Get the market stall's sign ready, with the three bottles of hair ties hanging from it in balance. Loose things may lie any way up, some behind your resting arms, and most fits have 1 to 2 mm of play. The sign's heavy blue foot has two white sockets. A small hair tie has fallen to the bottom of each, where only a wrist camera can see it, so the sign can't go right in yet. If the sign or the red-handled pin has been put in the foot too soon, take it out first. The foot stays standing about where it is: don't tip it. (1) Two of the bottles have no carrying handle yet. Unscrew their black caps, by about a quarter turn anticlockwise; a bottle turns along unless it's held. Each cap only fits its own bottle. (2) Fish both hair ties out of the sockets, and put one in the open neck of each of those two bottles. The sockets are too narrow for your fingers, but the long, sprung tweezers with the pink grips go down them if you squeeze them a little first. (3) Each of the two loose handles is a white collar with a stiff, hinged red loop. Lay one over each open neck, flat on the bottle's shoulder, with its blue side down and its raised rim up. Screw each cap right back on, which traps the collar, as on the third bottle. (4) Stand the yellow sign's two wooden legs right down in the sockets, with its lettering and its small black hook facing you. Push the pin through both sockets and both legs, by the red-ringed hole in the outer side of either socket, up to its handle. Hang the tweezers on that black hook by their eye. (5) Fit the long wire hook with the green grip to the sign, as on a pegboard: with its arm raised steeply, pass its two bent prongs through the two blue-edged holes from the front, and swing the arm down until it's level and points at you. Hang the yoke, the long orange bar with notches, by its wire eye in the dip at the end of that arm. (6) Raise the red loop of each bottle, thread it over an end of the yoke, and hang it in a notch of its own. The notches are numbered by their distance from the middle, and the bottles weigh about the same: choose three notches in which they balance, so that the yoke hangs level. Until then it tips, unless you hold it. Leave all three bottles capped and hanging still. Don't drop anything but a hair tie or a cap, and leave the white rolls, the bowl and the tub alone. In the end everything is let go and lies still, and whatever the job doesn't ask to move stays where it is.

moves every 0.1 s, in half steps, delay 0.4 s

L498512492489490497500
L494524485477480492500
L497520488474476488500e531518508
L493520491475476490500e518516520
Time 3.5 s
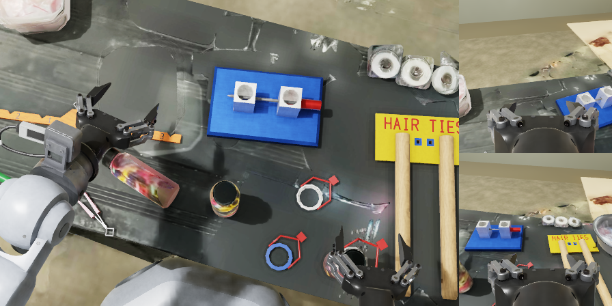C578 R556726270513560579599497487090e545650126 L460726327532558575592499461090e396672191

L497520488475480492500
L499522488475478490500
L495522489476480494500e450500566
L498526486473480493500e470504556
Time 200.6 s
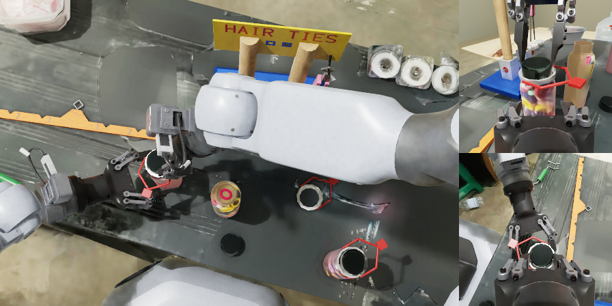C578 R467745301457590497494500600041e567627274 L473765301585542532536500407070e375665229

R511504493499500496490
R512504492 L501500502
R507504494 L501500502500500500460
R505504496 L500500500500500500460
R506502498 L499500498500500500460
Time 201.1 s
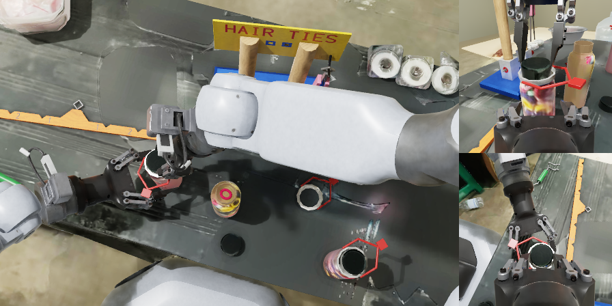C578 R467745301457590497493500600041e567627274 L473765301585542532536500407070e375665229

R506502498 L501500498500502500460
R506502498 L501500498500502500460
R506504498 L501500498500500500460
R506504498
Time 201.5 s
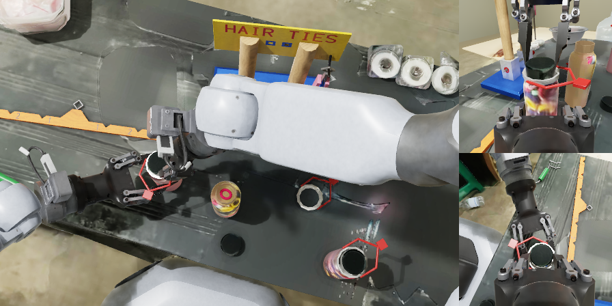C578 R467745301458591497493500600041e568627274 L472765302585542533536500407052e375665230

R506502498
R506502498
R504502499
R504504499
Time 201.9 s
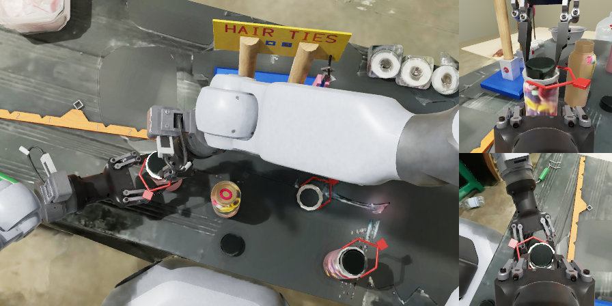C578 R467745301458591497493500600041e568627274 L472765302585542532536500407052e375665230

R504504499
R504502499
R504502499
R504502499501514498490
R504502499501526498490
R504502499500532500490
R504502499498532501490
R502502499500532500490
R502502499500532500490e509512489
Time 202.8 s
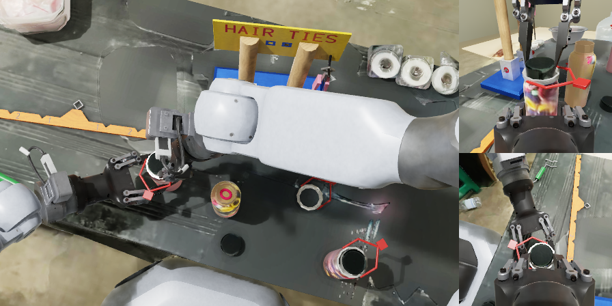C578 R467745300458591500500500600041e569628273 L472765302585542533536500407052e375665230

R502502499500532500490e505504495
R504504499501530498490
R502502499500530500490
R502502499500532500490e502514491
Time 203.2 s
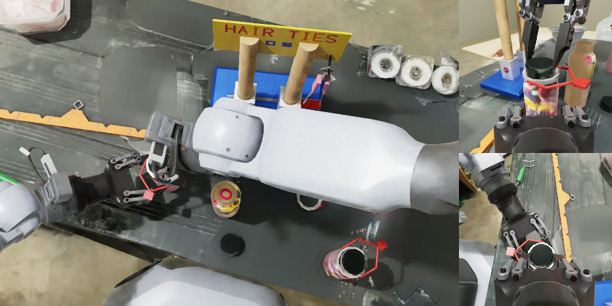C578 R468745301459591510524500597041e573634268 L472765301585542533536500407052e375665229

R502502499500532500490e494504502
R501502498499530498490
R501502498500530500490
R501502498500532500490e491512498
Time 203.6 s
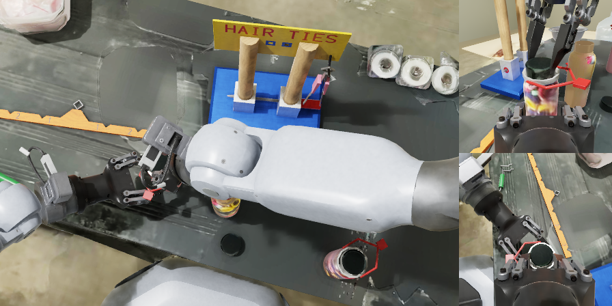C578 R468746301463591519545500589041e575638265 L472765302585542533536500407052e375665229

R501502498500532500490e485504506
R501502498499530498490
R501502498500532500490
R499502498500532500490
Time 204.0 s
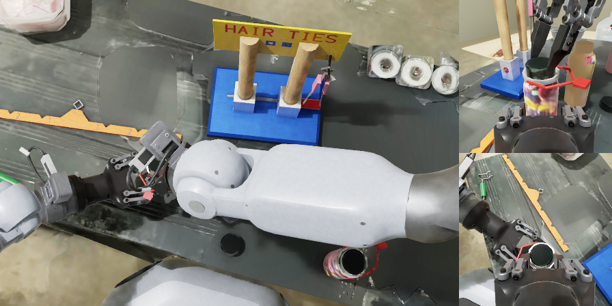C578 R468746301467591526562500578041e574641264 L472765301585542533536500407052e375665229

R499502498500532500490e483526490
R499502498498532501490e483528490
R499502498498526501490
R499502498500524500490
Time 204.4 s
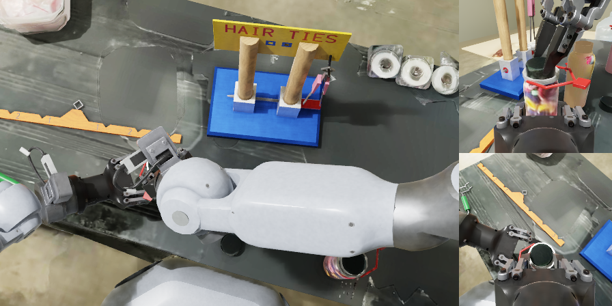C578 R468746301476591534581500559041e571646263 L473765301585542532536500407052e375665229

R500502500500522500490
R498502501498522501490
R498502501499522502490e485536475
R498502501501522502490e484538473
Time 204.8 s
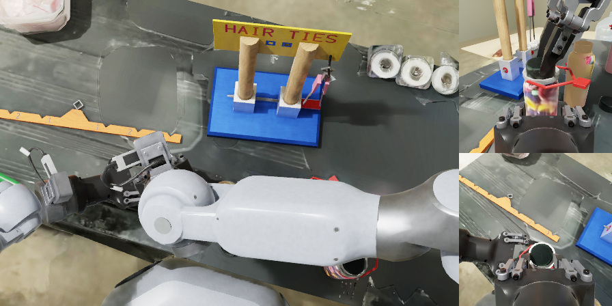C578 R468746301483591538591499541041e568651261 L473765301585542532536500407052e375665229

R499502498499524502490
R500502500498524501490
R498502501498524501490
R500500500500500500490
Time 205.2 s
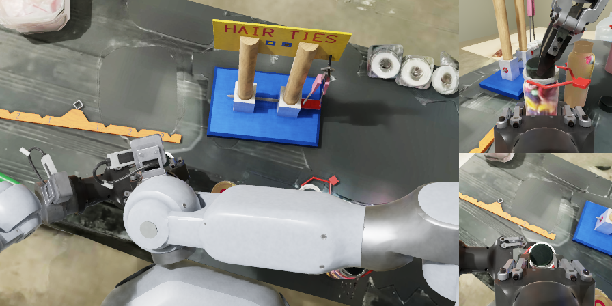C578 R468746301489591541596499527041e564657258 L473765301585542532536500407052e375665229

R500500500500500500490
hold
hold
hold
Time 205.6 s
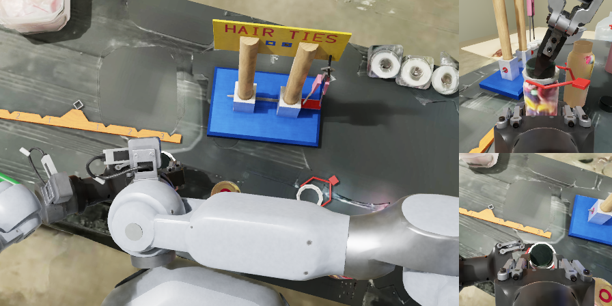C578 R468746301494591542599500514041e561661255 L473765301585542532536500407052e375665229

hold
R500500500500502500519 L500500500500500500525
R500500500500500500519 L500500500500500500525
R500500500500500500516 L499500498500500500522
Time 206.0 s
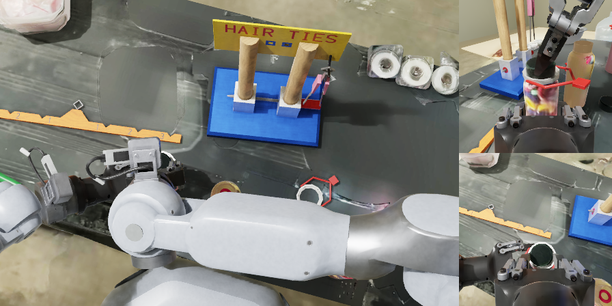C578 R469746300495591542599499514041e561661255 L473765301585542532536500407052e375665229

R498498501500500500505 L499500498500500500506
R507472488500498500500 L491496496
R516446477 L481492493
R514436475501494502500 L479490491
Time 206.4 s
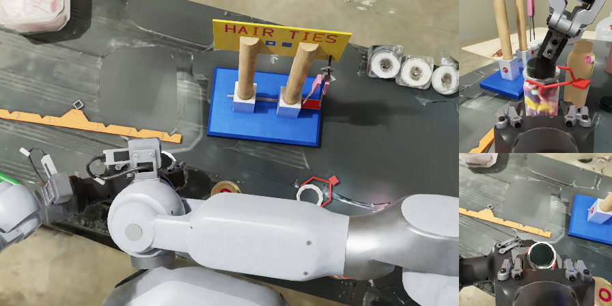C578 R469746300495591541599499513054e561661255 L473765301585542532536500407070e375665229

R533458483499490502500 L480490489
R555480489498486501500 L482488488
R571488493498486499500 L480490487
R566492490498486501507 L482490486500502500505
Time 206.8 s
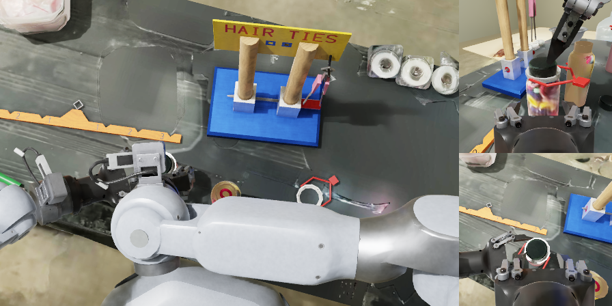C578 R472740297496591541599499514058e565659255 L470764301584542533536500407075e373663229

R569494493498486501507 L482490486500502500505e489490482
R571498493498486499505 L482490486e490490480
R569496495498486499505 L480490489
R570498491498486499500 L482490486
